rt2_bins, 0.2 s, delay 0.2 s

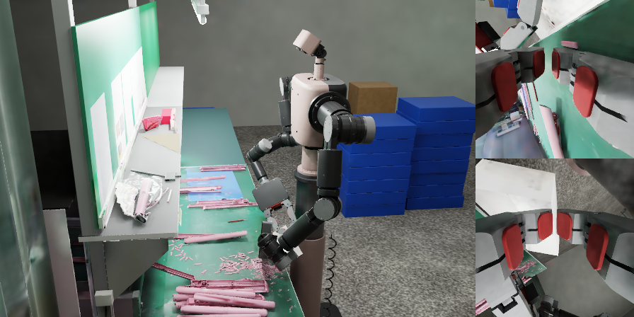R 108 88 15, -33 69 -65, -87 4 48, 9. L 219 110 18, -17 -86 -48, 19 45 -87, 22. Camera 533 1834 1027, -10 -93 -34, -99 11 0

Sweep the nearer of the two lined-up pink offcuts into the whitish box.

0 128 128 128 128 128 128 234 119 130 128 128 128 125 201
